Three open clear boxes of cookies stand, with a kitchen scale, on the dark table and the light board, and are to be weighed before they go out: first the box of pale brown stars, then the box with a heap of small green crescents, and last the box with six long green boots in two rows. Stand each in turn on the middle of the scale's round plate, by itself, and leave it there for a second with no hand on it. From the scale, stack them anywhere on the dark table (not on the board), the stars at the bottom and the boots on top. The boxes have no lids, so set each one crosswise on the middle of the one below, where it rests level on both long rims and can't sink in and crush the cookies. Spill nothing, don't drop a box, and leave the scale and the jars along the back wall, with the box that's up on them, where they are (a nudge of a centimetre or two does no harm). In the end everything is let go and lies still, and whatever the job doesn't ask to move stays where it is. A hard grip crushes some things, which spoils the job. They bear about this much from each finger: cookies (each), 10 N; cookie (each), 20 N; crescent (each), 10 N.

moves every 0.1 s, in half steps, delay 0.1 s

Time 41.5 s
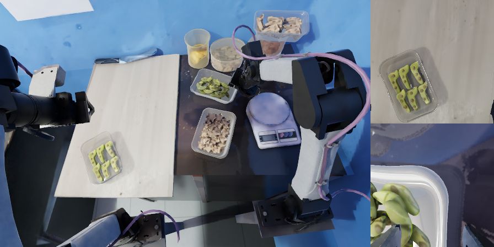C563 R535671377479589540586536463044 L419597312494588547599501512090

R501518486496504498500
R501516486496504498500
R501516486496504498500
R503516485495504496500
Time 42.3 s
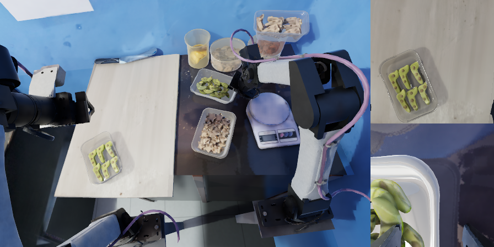C563 R535672376481590539586534461044 L419597312494588547599501512090

hold
hold
R501502497498500501460
R501502497498500501460
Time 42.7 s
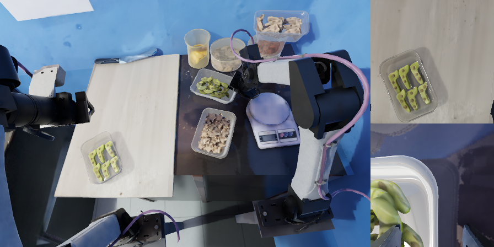C563 R535673376482590539586534461024 L419597312494588547599501512090

R499502498498500501476
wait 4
R499500498
R499488498
R502476499
R502456499
R502438499
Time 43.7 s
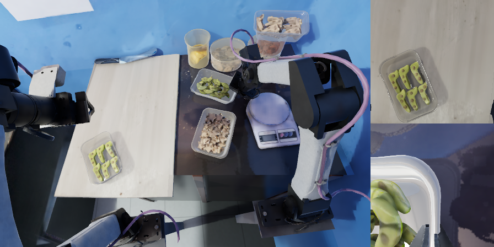C563 R535672376482591538585534460003 L419597312494588547599501512090

R500440500
R499444503
R500448507508498502497
R497448511510498501497
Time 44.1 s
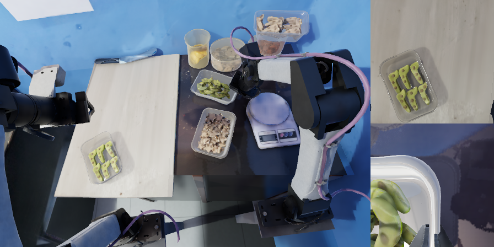C563 R535671373482593533585531459003 L419597312494588547599501512090

R496452516513498502497
R494458522513498502497
R497470523513498502497
R497484518508500502497
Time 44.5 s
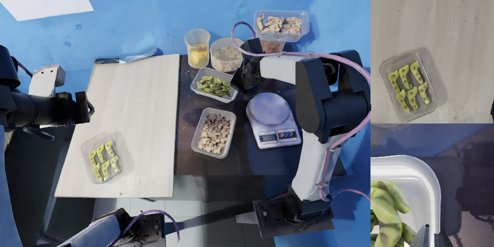C563 R535665375482591536585533460003 L419597312494588547599501512090

R498498508
R499500505
R499500505
R500502504
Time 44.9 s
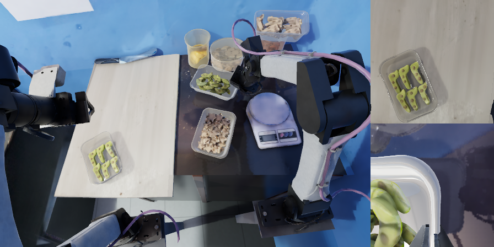C563 R535665375481591538585534460003 L419597312494588547599501512090

hold
hold
R499504498
R499504498
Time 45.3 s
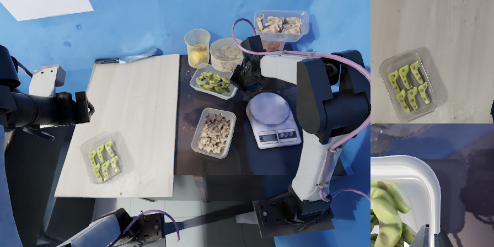C563 R535664376481590539585535461003 L419597312494588547599501512090

R501506497
R501504497
R501504497
R500504496
R501504497
R501504497
R501504497
R501504497
R501504497
R510500490
R521496481
R541486463499508498497
R559472450502512499497
R557462458504514500497
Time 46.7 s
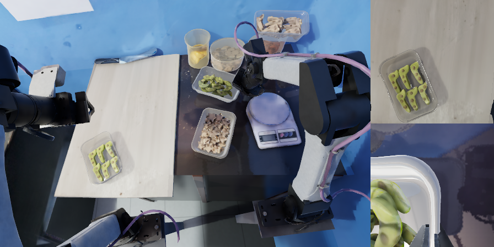C563 R539665370483592536584533457003 L419597312494588547599501512090

R559458461507516500497
R562464459504518500497
R562474451500518500497
R567478448500518500497
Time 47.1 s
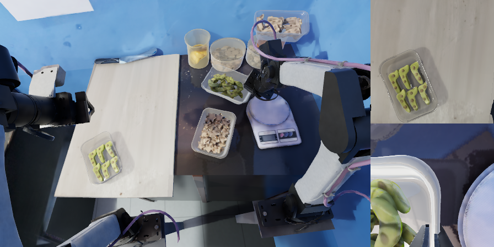C563 R549659364486590540580534452003 L419597312494588547599501512090

R567480445499520498497
R565484441497518499497
R565488441497518499497
R568490438497518499497
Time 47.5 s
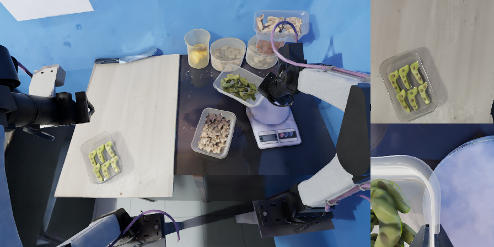C563 R559655357490590543575535444003 L419597312494588547599501512090

R563496438497518499497
R565502437496518500497
R563506438496516500497
R560510440496514500497
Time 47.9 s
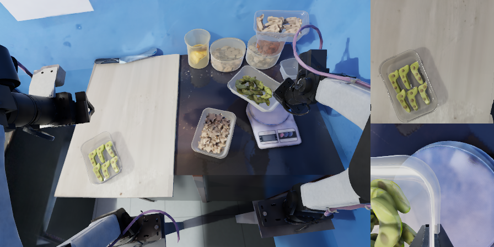C563 R571654348496590544567535435003 L419597312494588547599501512090

R546522448496508500497
R530528460498504501497
R520532470
R514528480501500502497
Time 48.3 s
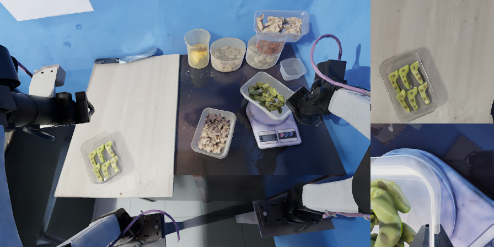C563 R579659340499591541562533429003 L419597312494588547599501512090

R513518490
R510510497
R503512498
R499516498
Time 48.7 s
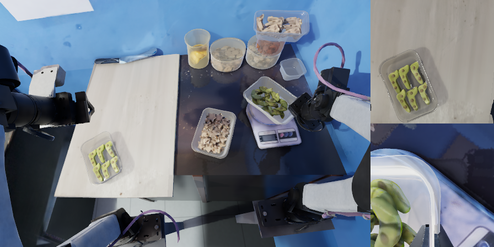C563 R581661339499591542562534429003 L419597312494588547599501512090

R495520499
R495524499
R496524500
R496522498
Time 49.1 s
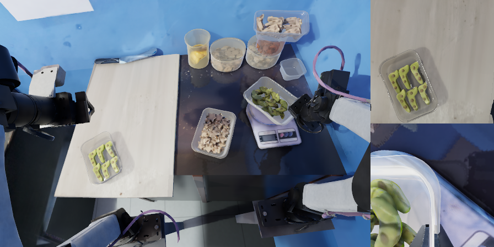C563 R581662339500590544562535430003 L419597312494588547599501512090

R496520498
R495518496
R494516494
R494518494
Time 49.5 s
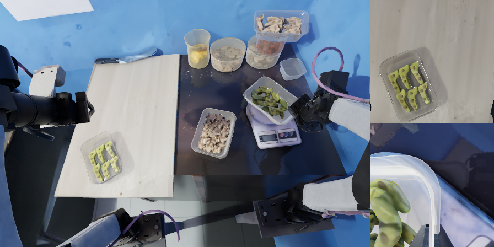C563 R581662339500590545562535430003 L419597312494588547599501512090

R493518492
R496516493
R497508495
hold
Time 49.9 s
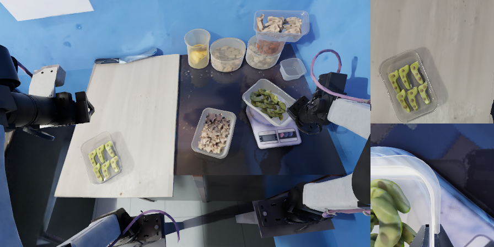C563 R580664338498590543563534430003 L419597312494588547599501512090

hold
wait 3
R500498500500502500540
R500498500499502498540
R502498499499502498529
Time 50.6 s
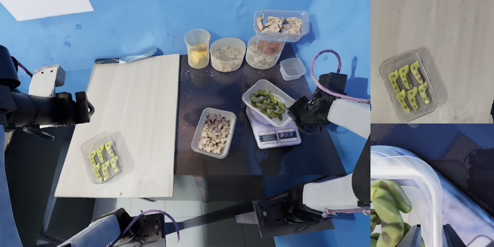C563 R580664339498590544563535431041 L419597312494588547599501512090

hold
R505490493
R507480492
R511462487
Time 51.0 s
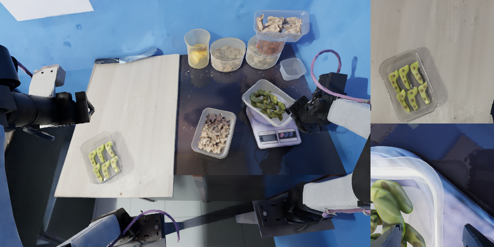C563 R580664338497590543563535430044 L419597312494588547599501512090

R516444484
R519428485
R517422481
R508448482
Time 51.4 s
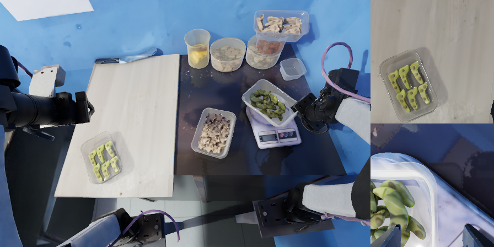C563 R584655337500589545561536429044 L419597312494588547599501512090

R502474483494496501500
R495494484492496502500
R496496489494496501500
R498494497
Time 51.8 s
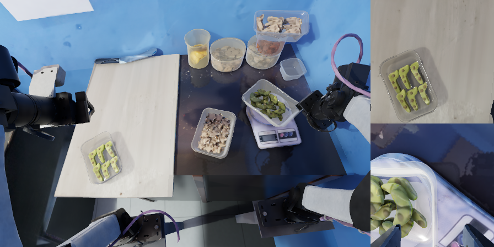C563 R584653335499590543561535429044 L419597312494588547599501512090

R500492500
R501492502
R501494502
hold
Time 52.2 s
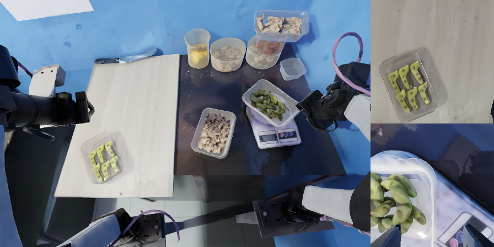C563 R584652335499591542562534430044 L419597312494588547599501512090

hold
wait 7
R498510504
R495522507
R490538510
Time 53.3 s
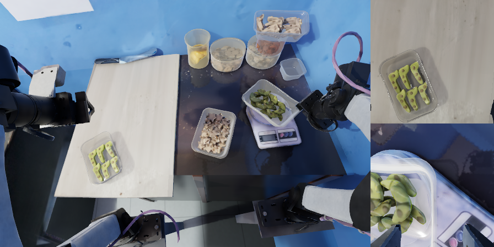C563 R584652335499590543563534430044 L419597312494588547599501512090

R487552510
R484562505
R485558502
R490548503
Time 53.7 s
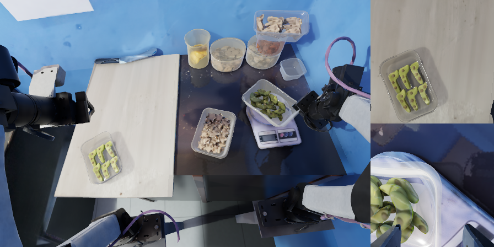C563 R582657337498590544563535431044 L419597312494588547599501512090

R494540501
R493540500
R491540496
R490542494
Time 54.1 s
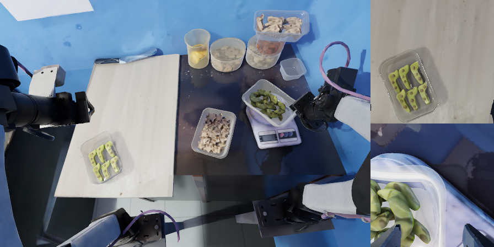C563 R582659339498589545563536431044 L419597312494588547599501512090

R491542492
R492538491
R494532490
R496528489
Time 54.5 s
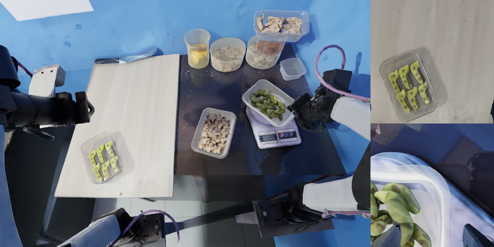C563 R581661340498589545563536432044 L419597312494588547599501512090

R496528486
R495528484493502500500
R495528484493502500500
R496524486494500501500
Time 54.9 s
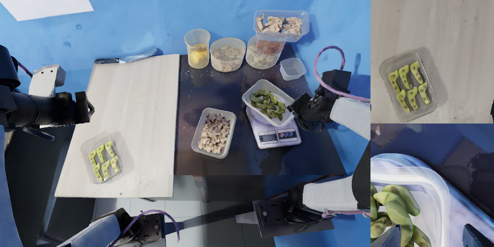C563 R581663339498590544563536431044 L419597312494588547599501512090

R498514492
hold
hold
hold
